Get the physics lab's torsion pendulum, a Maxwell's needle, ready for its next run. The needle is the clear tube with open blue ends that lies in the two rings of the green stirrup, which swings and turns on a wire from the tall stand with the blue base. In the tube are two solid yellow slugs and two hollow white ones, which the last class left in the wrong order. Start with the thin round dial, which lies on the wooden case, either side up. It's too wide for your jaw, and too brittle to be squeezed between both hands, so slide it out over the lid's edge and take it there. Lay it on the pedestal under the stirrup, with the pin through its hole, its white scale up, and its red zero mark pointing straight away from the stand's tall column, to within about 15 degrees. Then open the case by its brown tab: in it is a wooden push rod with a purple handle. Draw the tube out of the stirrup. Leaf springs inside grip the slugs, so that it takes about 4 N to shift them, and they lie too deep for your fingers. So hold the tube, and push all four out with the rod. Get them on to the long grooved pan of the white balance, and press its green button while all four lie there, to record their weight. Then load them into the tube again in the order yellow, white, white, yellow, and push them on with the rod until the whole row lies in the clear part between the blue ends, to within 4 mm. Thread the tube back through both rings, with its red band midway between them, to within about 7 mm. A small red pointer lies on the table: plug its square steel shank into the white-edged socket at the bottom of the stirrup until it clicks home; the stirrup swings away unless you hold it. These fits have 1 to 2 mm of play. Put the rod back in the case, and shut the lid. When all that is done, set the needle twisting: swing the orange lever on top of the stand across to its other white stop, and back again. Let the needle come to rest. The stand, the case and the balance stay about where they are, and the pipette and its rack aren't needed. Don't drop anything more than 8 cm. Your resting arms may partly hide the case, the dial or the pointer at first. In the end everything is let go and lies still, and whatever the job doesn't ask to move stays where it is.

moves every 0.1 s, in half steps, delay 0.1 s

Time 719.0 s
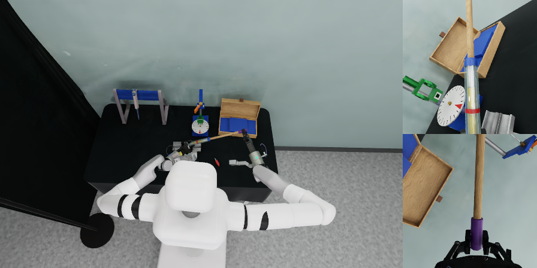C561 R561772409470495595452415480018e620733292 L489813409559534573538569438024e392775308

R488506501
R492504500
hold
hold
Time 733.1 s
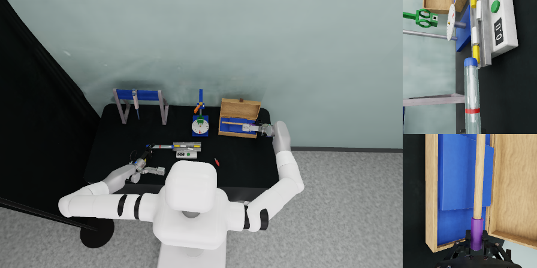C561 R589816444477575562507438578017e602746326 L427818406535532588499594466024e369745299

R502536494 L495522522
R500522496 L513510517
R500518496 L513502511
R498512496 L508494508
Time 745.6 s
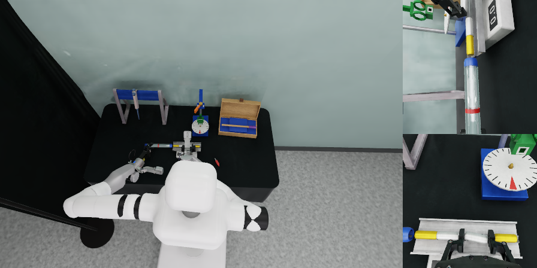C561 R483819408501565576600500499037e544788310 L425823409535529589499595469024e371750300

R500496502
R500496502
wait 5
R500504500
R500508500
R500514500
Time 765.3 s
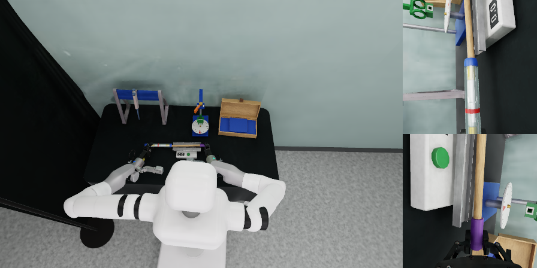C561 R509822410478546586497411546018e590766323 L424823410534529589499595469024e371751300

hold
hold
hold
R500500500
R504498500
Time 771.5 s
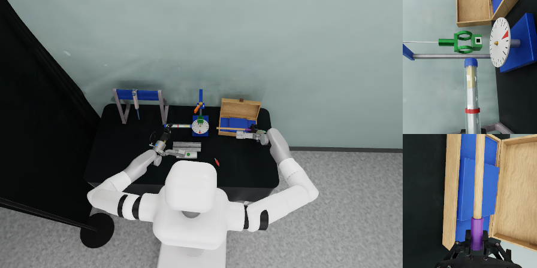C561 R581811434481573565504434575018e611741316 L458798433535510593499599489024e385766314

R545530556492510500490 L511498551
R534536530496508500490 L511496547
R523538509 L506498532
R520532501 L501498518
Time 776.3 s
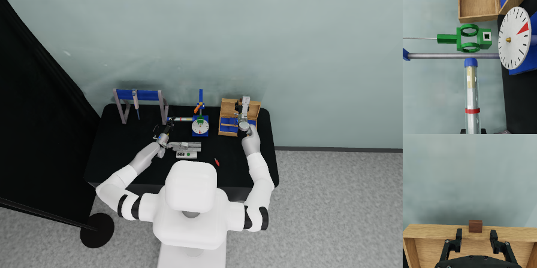C561 R567790472510527596599500490045e577767331 L460797444535510593499599490024e391769321

R498496502
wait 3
R501500510
R503502516
R503504522500500498494
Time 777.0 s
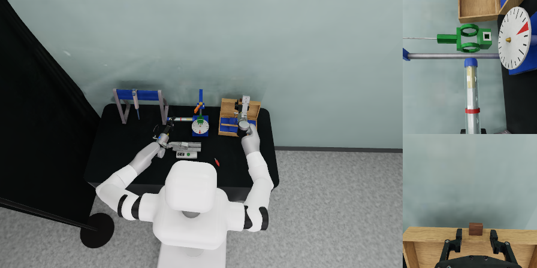C561 R567790474510526596599501489045e576767333 L460797444535510593499599490024e391769321

R503504522500498498494
R501504518500498500494
R503504516
R501504514
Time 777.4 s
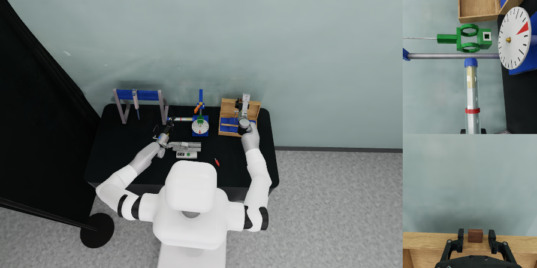C561 R568791478509526596600500490039e573764336 L460797444535510593499599490024e391769321

R500502508
R501502510500500500494
R501504512500500500494
R501502510500500500492
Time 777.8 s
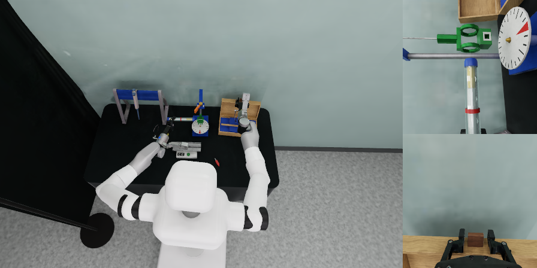C561 R568792480509526596600500490035e572763338 L460797444535510593499599490024e391769321

R500500504500500500488
R500500502500500498488
R500500500500500498489
R502500500500500500493
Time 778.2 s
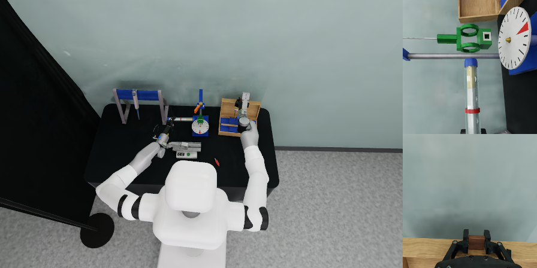C561 R568792481509526596600500490024e570762339 L460797444535510593499599490024e391769321

R502500500500500500494
R502500500500500500494
R502500500500500500504
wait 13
R500498492500500500507
R499496486
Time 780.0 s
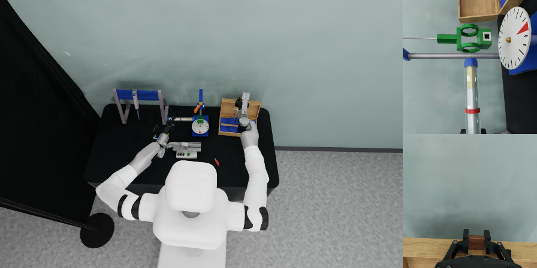C561 R568792480509526596600500491024e571762339 L460797444535510593499599490024e391769321

R497492474
R494488462
R493488448
R491490440
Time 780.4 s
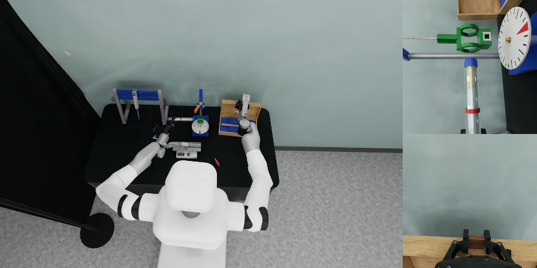C561 R568790474510526596600500490024e576766333 L460797444535510593499599490024e391769321

R490496434
R488502431
R488510431
R488516431
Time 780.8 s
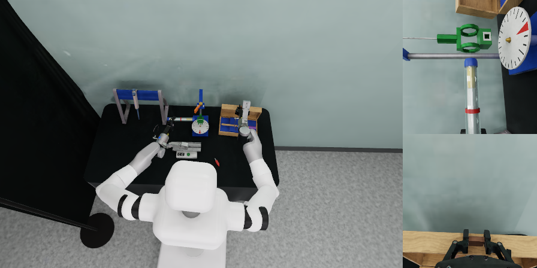C561 R567789461510526596599500490024e583771322 L460797444535510593499599490024e391769321

R488524433
R488530435
R488538437
R489544441
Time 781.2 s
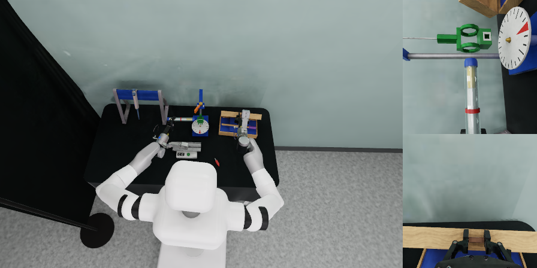C561 R565793448510526596600500490024e588775311 L460797444535510593499599490024e391769321

R489552445
R489556447
R491564452
R492566458
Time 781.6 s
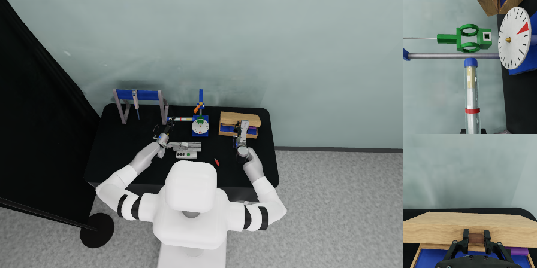C561 R564802438510525596600500490024e590777303 L460797444535510593499599490024e391769321

R493546474
R493544478e487514483
R493542482e485514485
R493548480
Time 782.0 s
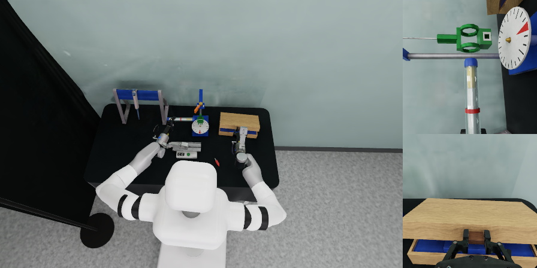C561 R564810433510525596600500490024e589779298 L460797444535510593499599490024e391769321

R493530488
R494526492
R494526494
R494528492
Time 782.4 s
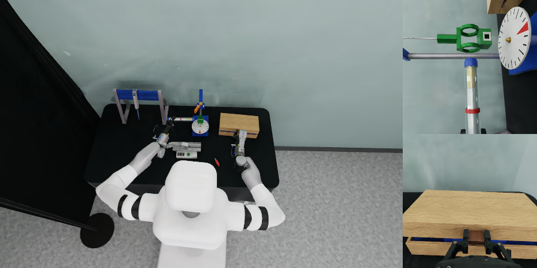C561 R564815432510525596600500490024e588780297 L460797444535510593499599490024e391769321

R494522492
R494522494
R494518494
R494516494
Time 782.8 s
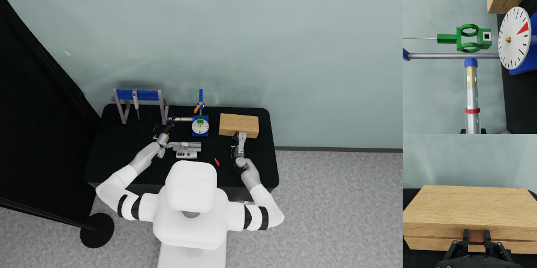C561 R564819431510525596600500490024e587781297 L460797444535510593499599490024e391769321

R494518494
R494518494
R494514494
R494512496
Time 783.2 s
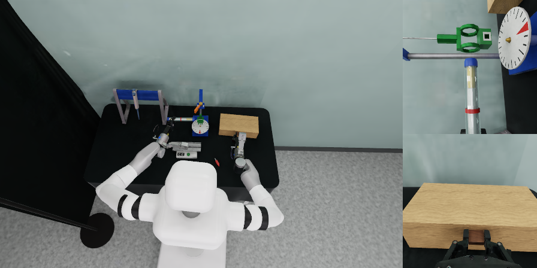C561 R564820431510525596600500490024e587781297 L460797444535510593499599490024e391769321

R494512496
R494510496
R494510496
R494510496
R494510496
R494510496
R494510496498500500490
R494510496
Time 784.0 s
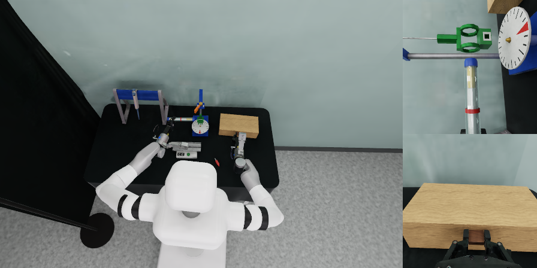C561 R564820431510525596600500490024e587781297 L460797444535510593499599490024e391769321

R494512494
R494512494
R494510496
R494510496498500502508
R494510496
R494510496
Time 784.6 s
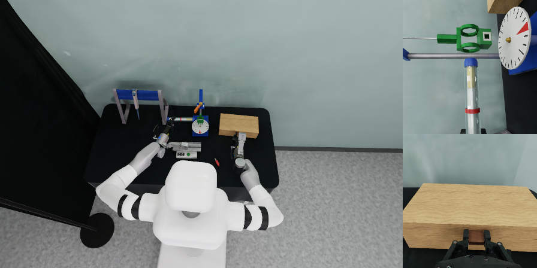C561 R564820431510524596599500490024e586781297 L460797444535510593499599490024e391769321

R494510496
R494510496
R494510496496500500514
R494510496496498500512
R494504496500498500508
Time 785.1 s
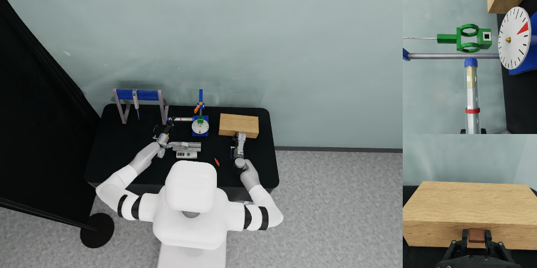C561 R563821430510526596599500490031e586782297 L460797444535510593499599490024e391769321

hold
hold
hold
R500494492500500500511
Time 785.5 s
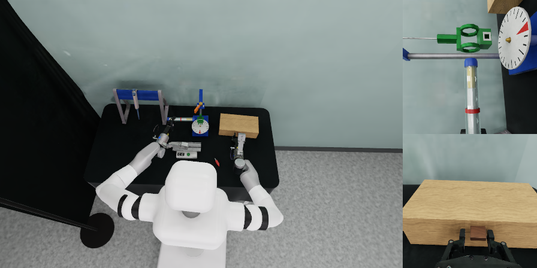C561 R563821430510526596600500490035e587782296 L460797444535510593499599490024e391769321

R499488484500500500511
R488468471500496500506
R480452461500490500500
R456428470498476500500
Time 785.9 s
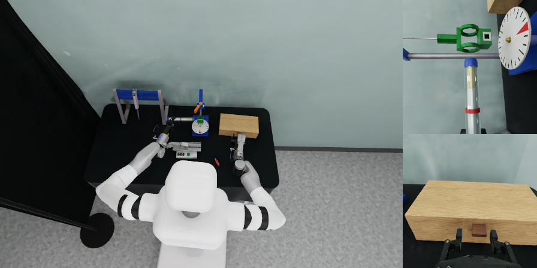C561 R561818426508526596600500492045e590780293 L460797444535510593499599490024e391769321

R439414481496466500500
R427398492500462500492
R422398498500462500492
R410414511500468500493
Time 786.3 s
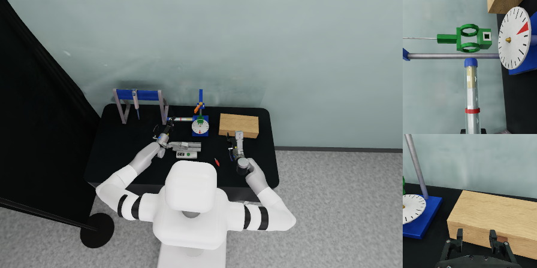C561 R548803421485530594599500516041e597774292 L460797444535510593499599490024e391769321

R401426522502472500500
R387444526502474502500
R384448533502478502500
R386456535500478500500
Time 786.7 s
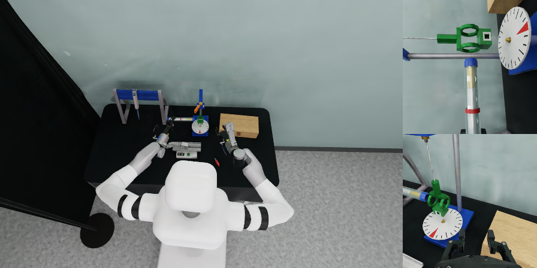C561 R527790425467531589594500535036e595773302 L460797444535510593499599490024e391769321

R388454536500478500500
R412470543502486500500
R431484546502490500500
R460500538
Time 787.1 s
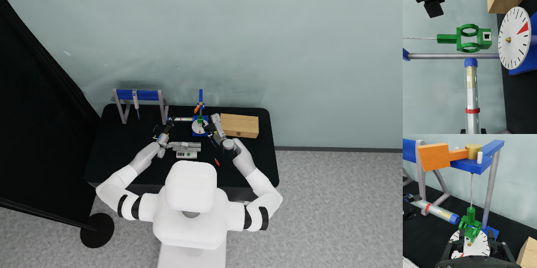C561 R507784433456531584588501547036e586774315 L460797444535510593499599490024e391769321

R480502531
R493502516
R496498504
R498496502
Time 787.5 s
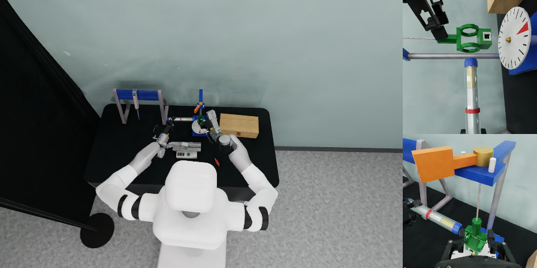C561 R503785437454532583588501548036e582774320 L460797444535510593499599490024e391769321

R498496502
R500496502
R500496500
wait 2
R498500506
R495502510
R491506515500500500492
R489506517500500500492
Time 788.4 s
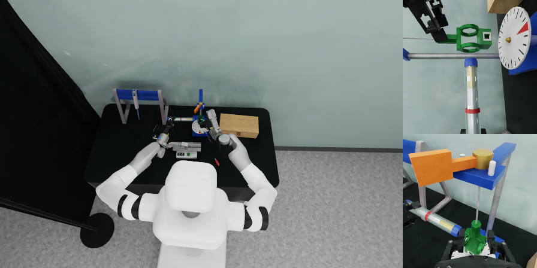C561 R503785439454531583588500548035e581774321 L460797444535510593499599490024e391769321

R491506515500500500495
R493504512
R494504508
R494504508500500500493
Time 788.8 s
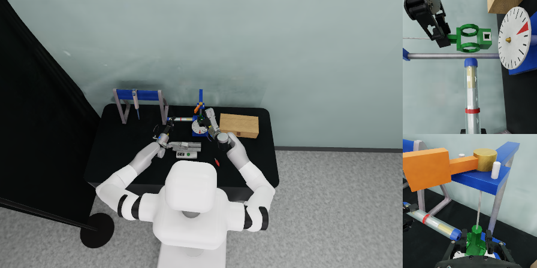C561 R501786441454531583588500548029e579773324 L460797444535510593499599490024e391769321

R493504510500500500493
R493504510500500500495
R496502506500500500489
R498502502500500500490
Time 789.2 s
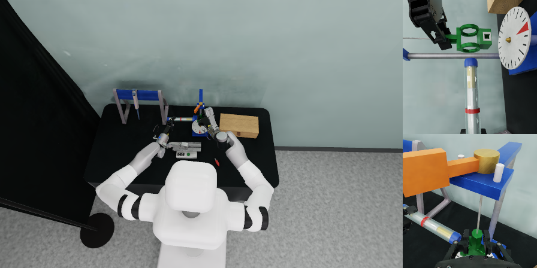C561 R500787443455531584588500548021e577773325 L460797444535510593499599490024e391769321

R498502500500498500488
R498502500500498500491
R500502500500500500491
R500502500498500500491
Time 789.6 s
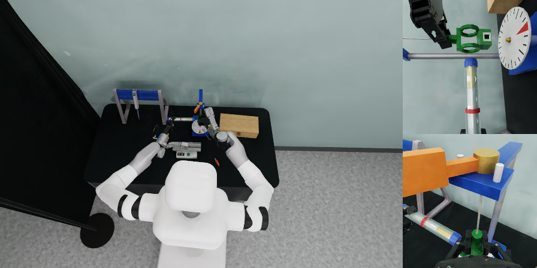C561 R500787444454530583588500548016e577773325 L460797444535510593499599490024e391769321

hold
hold
hold
hold
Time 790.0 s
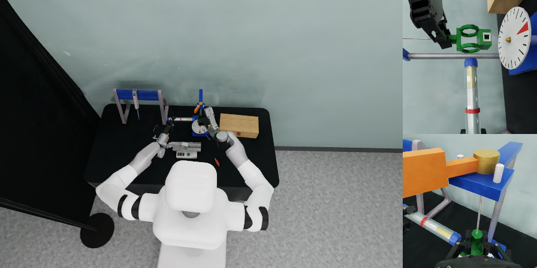C561 R500787444454531583588500548016e577773325 L460797444535510593499599490024e392769321

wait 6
L506500502500502498490
L512500501500504498490
L516498503
L516498501500504500490
L514500501
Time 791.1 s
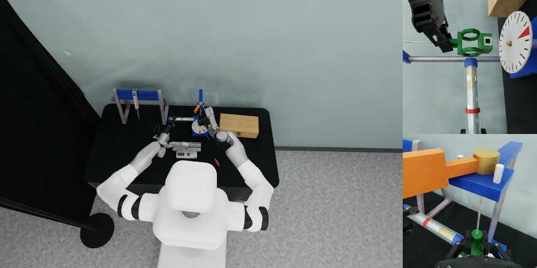C561 R500787444454531583588500548016e577773325 L463797444537510593500599490024e392769321

L512500501
L516500499
L516500499
L516500499
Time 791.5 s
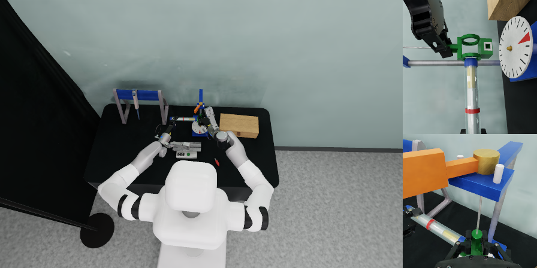C561 R500787444454531583588500548016e577773325 L465797444537510592499599489024e393770322

L518500499
L516500499
L516500499
L516500499
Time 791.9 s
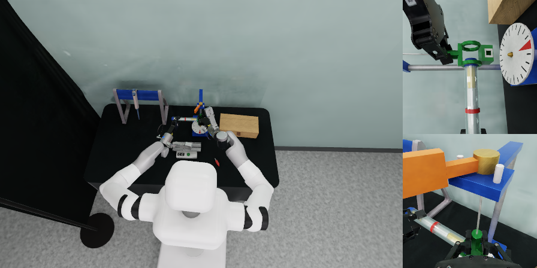C561 R500787444454531583588500548016e577773325 L468797444537510592500599489024e395771323

L514502499
L514500499
L516500499
L516500499
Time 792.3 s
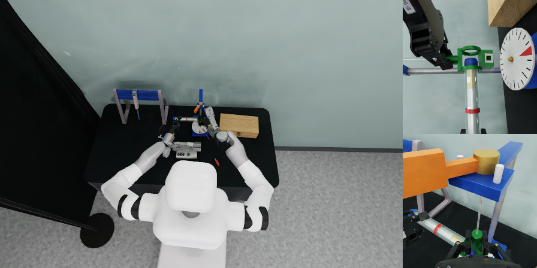C561 R500787444454531583588500548016e577773325 L470797444537510592500599490024e396771324

L516500499
L516500501
L516500501
L514500499
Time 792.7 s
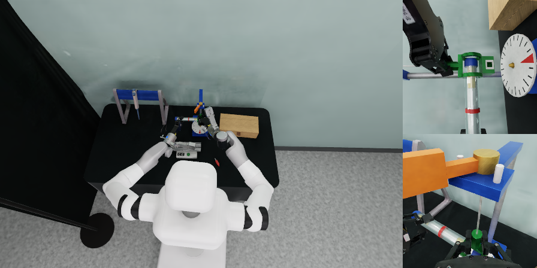C561 R500787444454531583588500548016e577773325 L473797444537510592500599489024e398772324

L516502499
L516502499
L516500499
L516500499
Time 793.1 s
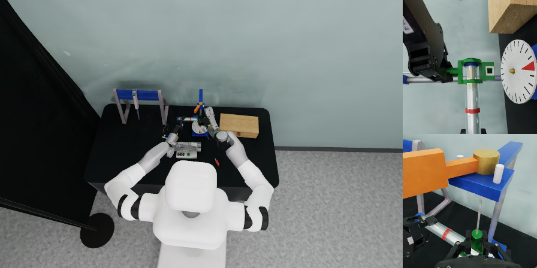C561 R500787444454531583588500548016e577773325 L476797444537510592500599490024e399773325

L514500499
L514500499
L516500499
L516500499
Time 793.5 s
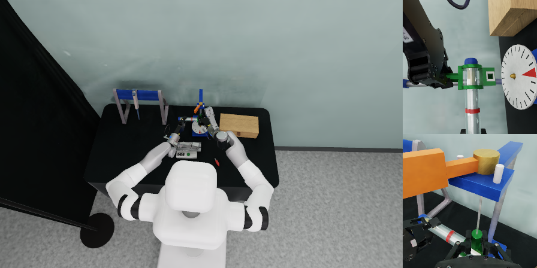C561 R500787444454531583588500548016e577773325 L478797444537510592500599489024e401773326

L516500499
L516500499
L516500499
L516500499
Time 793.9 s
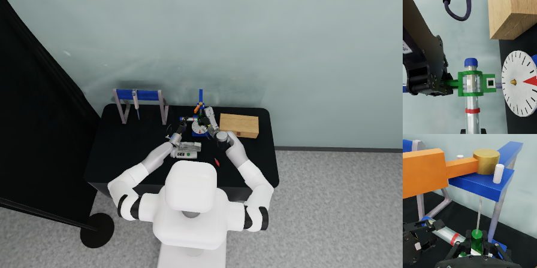C561 R500787444454531583588500548016e577773325 L481797444537510592500599489024e402774326

L516500499
L516500499
L516500499
L516500499
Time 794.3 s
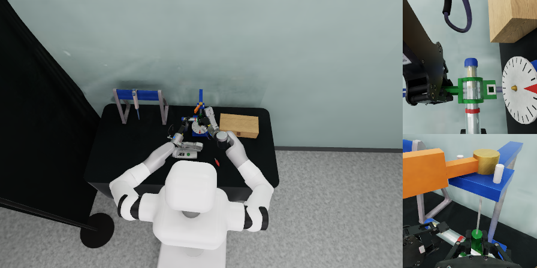C561 R500787444454531583588500548016e577773325 L483797444537510592500599489024e404774327

L516500499
L516500499
L518500499
L516500499
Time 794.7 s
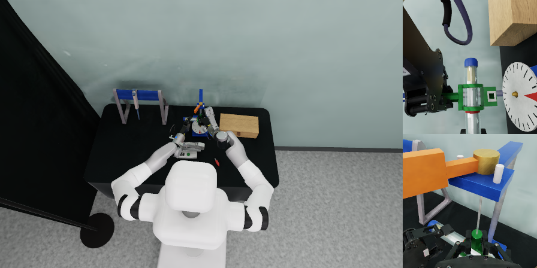C561 R500787444454531583588500548016e577773325 L486797444537510592500599489024e406775328

L516500499
L516500499
L516500499
L516500499
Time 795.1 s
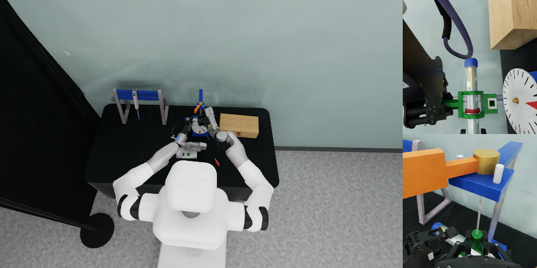C561 R500787444454531583588500548016e577773325 L489797444537510592500599489024e408775329

L516500499
L512500499
L506500500
hold
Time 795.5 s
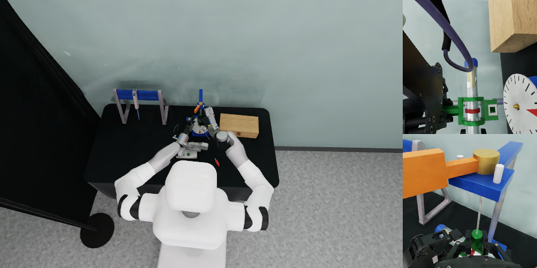C561 R500787444454531583588500548016e577773325 L491797444537510592500599489024e409776329

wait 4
L500502500
R500500500500500500514 L500502500500500500514
hold
R500498500502500500496 L500500500500500498496
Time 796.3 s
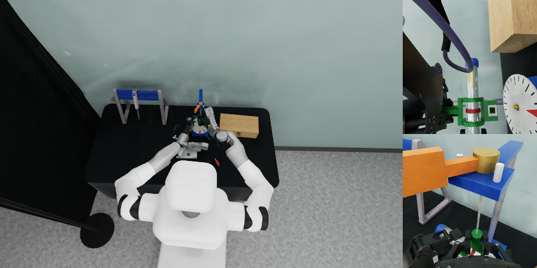C561 R500787444454532583588500548022e577773325 L491797444537510592500599490030e409776329

R498494500502500500490 L498502498500500500489
R498494500502500500492 L498504498500500500492
R498494500
R498494500
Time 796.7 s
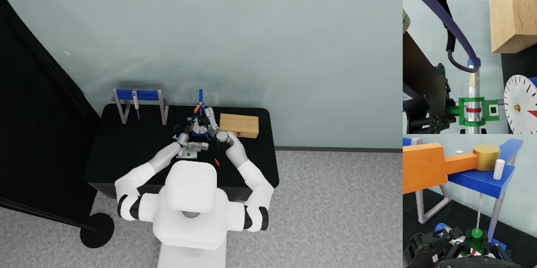C561 R500788443454532583588500548017e577773325 L491797444538509592500599490025e409776329

R498496500
R500496498500500500515 L498502500500500500514
R502496496500500500515 L498500498500500500514
R515492477500500500514 L489500485500500500515
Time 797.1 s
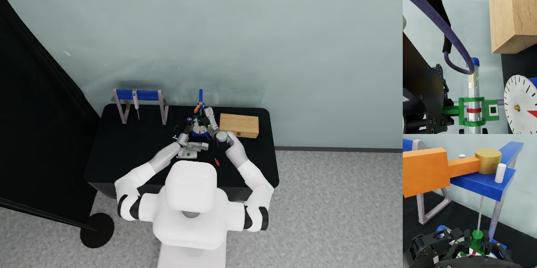C561 R500787443454531583588500548024e578773324 L491797443538509592500600490032e409776329

R526488458498500500506 L480498469500500500508
R536500434494502498500 L474496457496498494500
R541510418492502496500 L471490452491498490500
R544532401486502493500 L482482457482496473500
